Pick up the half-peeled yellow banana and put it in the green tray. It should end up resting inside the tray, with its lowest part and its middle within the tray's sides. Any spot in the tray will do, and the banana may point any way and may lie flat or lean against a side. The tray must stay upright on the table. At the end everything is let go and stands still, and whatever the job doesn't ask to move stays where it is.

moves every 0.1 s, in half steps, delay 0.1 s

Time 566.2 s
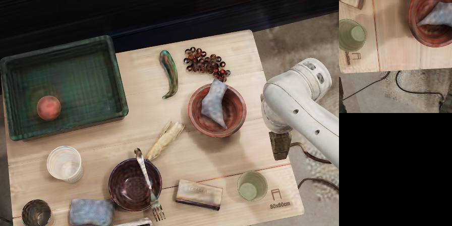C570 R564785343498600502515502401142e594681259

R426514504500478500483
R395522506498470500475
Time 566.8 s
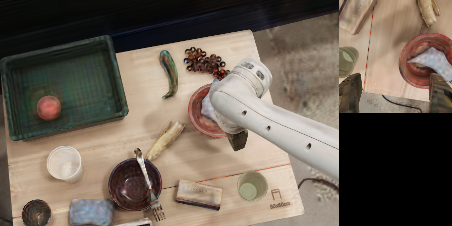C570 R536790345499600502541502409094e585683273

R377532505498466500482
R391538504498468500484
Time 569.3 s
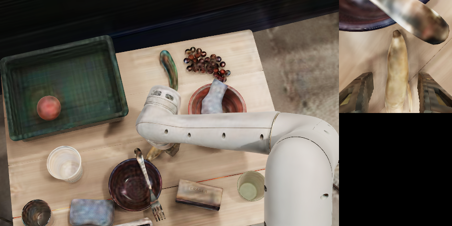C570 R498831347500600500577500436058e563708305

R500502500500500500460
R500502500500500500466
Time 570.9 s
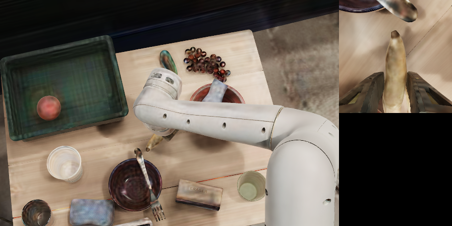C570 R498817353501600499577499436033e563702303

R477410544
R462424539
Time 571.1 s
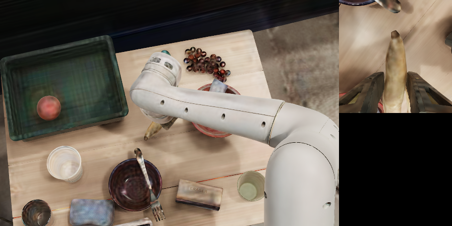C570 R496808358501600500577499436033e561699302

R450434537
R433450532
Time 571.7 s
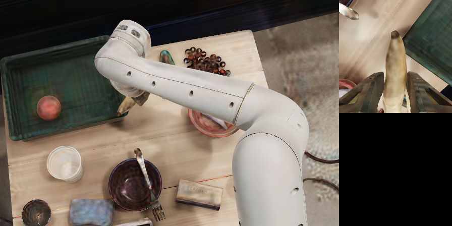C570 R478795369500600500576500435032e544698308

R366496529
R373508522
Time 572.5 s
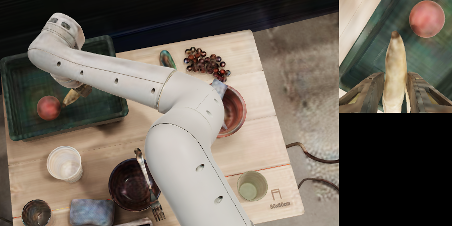C570 R442804378500600501577500436032e510709318

R494526499
R498508500
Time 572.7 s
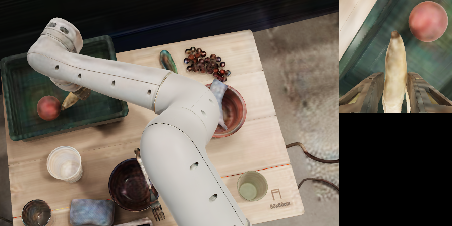C570 R441808378500600500577500436032e508712318

hold
R500496500
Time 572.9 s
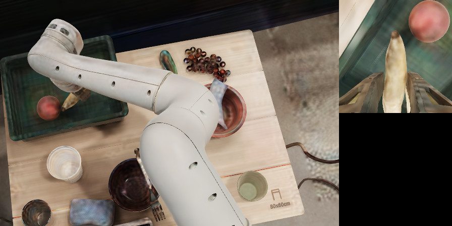C570 R441810378500600500577500436032e508712319

R500496500
R500496500
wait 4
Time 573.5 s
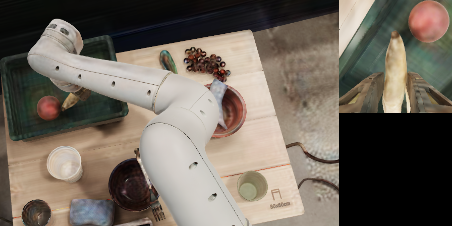C570 R440809378500600500577500436032e508712319

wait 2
R500508500
R500516500
R500542500
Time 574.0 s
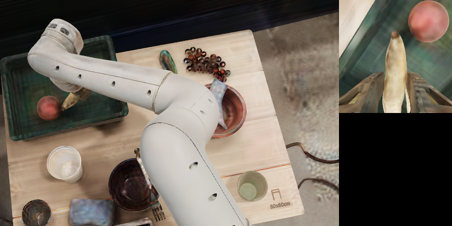C570 R440810378500600500577500436032e508712319

R500560500
R503568496
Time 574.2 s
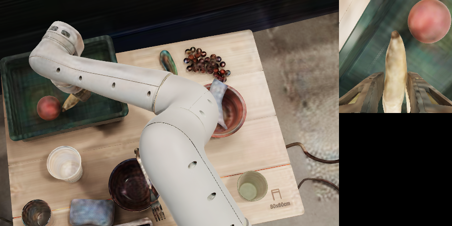C570 R440814378500600501577501436032e508714319

R502566498
R502554498
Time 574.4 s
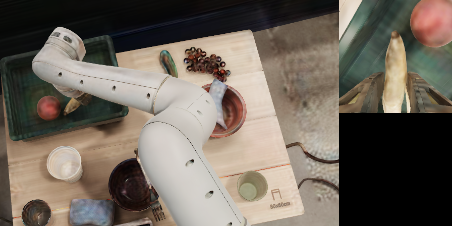C570 R440820378500600500577500436032e507717320

R502542498
R502530500
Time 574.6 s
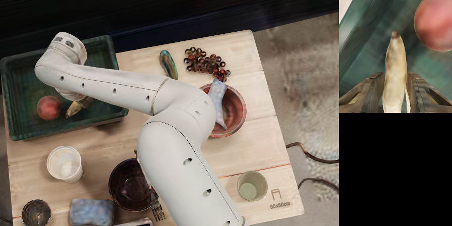C570 R440825378500600500577500436032e507720321

R502524500
R500514500
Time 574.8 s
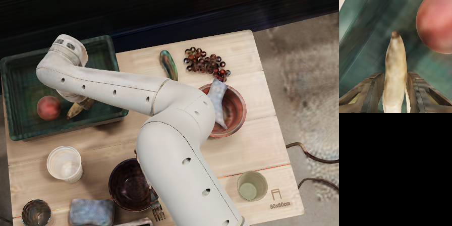C570 R440827378500600500577500436032e506721321

R500508502
R500504502
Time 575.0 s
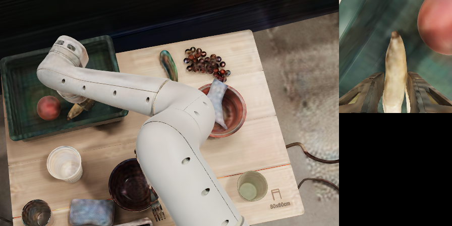C570 R440828378500600500577500436032e506722321

hold
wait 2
R500502500500500500528
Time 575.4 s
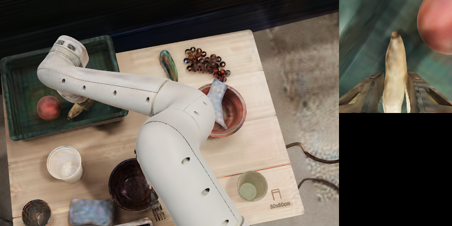C570 R441828378500600500577500436032e506722321

R500502500500500500528
R500502500500500500523
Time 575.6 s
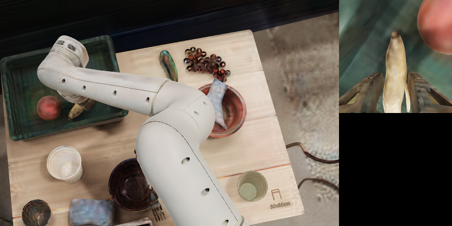C570 R441828378500600500577500436046e506722321

R500500500500500500505
hold
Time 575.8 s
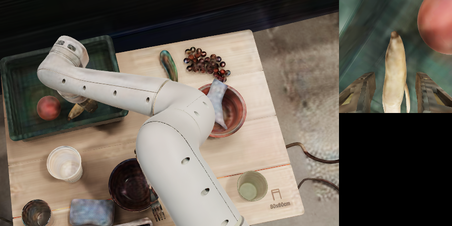C570 R441828378500600500577500436059e506722321

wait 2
R500486500
R500472500
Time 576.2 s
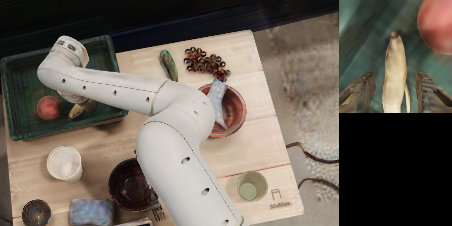C570 R441828378500600500577500436060e506722321

R498436500
R498408498
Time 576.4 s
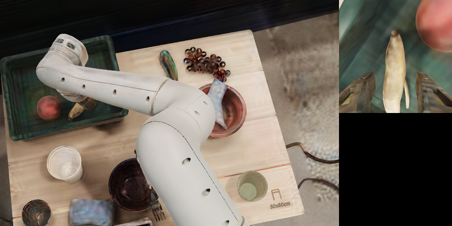C570 R441825378501600500577500436060e507720321

R500400500
R506406499
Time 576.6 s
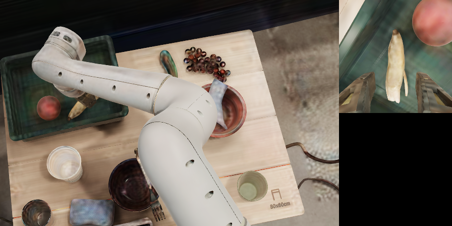C570 R441815378501600500577500436060e508715320

R522416494
R532420490
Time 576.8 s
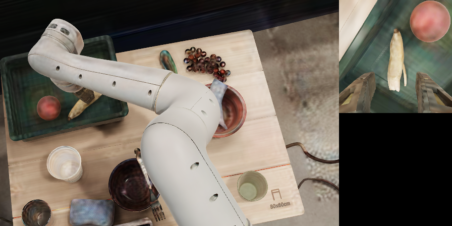C570 R442807377501600500577500436060e509710318

R547428487e545436476
R558434483e552434473
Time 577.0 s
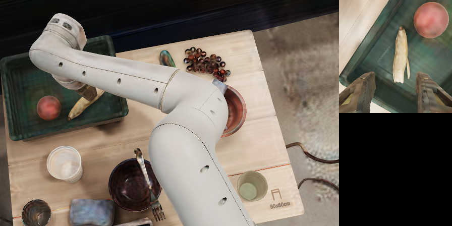C570 R445800376500600500577500436060e513705316

R570442485
R572450483
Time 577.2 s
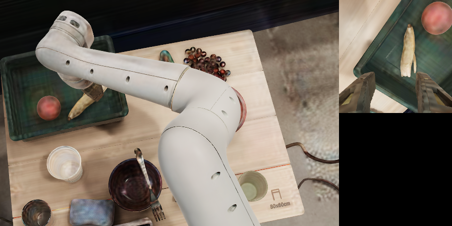C570 R451794374501600500577499436060e518699314

R554466486
R534476490
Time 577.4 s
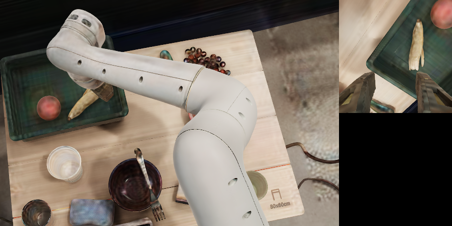C570 R457790372501600500577500436060e524695311

R515488495
R506494499e501488494
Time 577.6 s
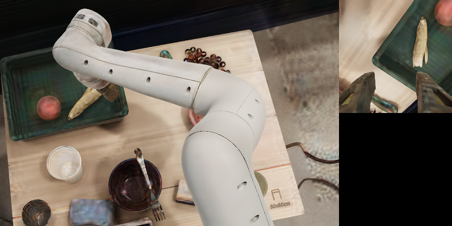C570 R460788371501600500577500436060e527693310

Re497490495
R500496500
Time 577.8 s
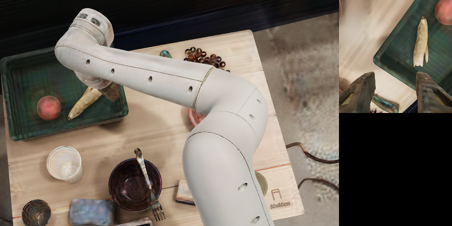C570 R461788371500600500577500436060e527692310

R498496498
hold
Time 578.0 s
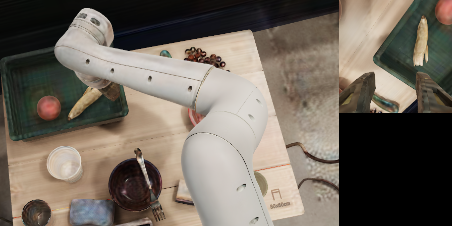C570 R460788371500600500577500436060e527692310

hold
hold
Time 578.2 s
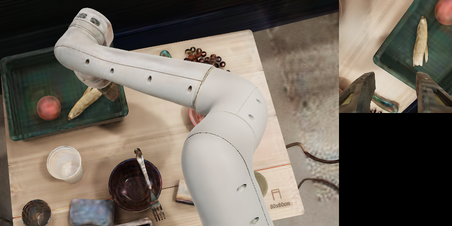C570 R460788371500600500577500436060e527692310

hold
hold
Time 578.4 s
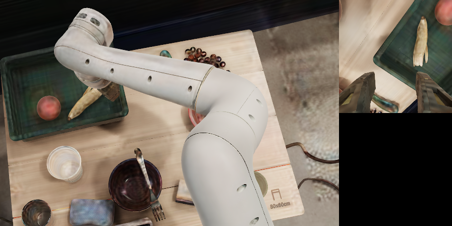C570 R460788371500600500577500436060e527692309

hold
hold
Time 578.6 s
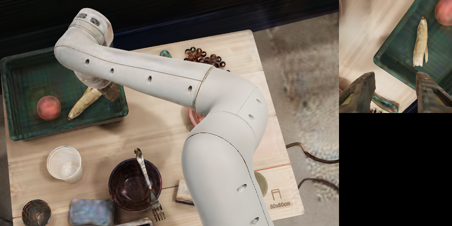C570 R460788371500600500577500436060e527692309

hold
hold
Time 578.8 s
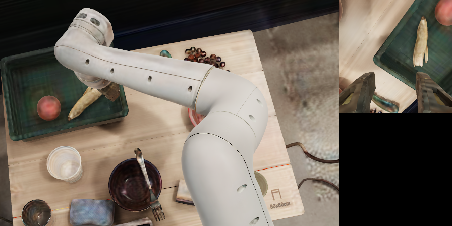C570 R460788371500600500577500436060e527692309

hold
hold
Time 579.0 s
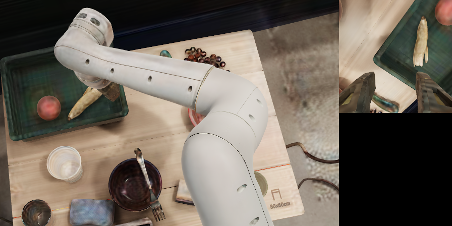C570 R460788371500600500577500436060e527692309

hold
hold
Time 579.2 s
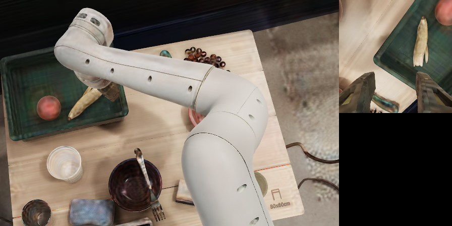C570 R460788371500600500577500436060e527692309

done
